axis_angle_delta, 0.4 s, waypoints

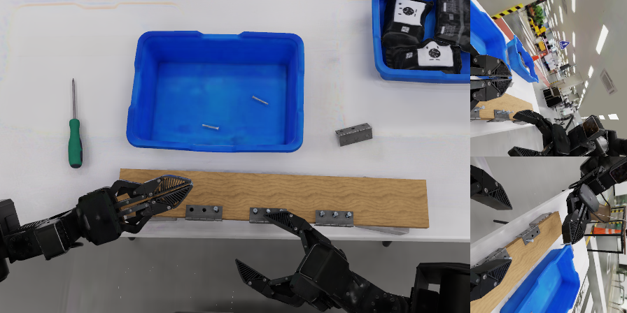R 244 21 98, 44 75 -50, 86 -51 0, 80. L 318 130 152, 37 -93 -1, -87 -34 -36, 3. Camera 152 5 854, 29 6 -95, 4 -100 -5

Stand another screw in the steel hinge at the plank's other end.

right position: 0.0 0.0 0.0; rotation: 0.55 0.56 0.62 0.1
left position: -2.5 -0.4 -1.9; rotation: -0.52 0.70 0.48 17.7; gripper: 0.0
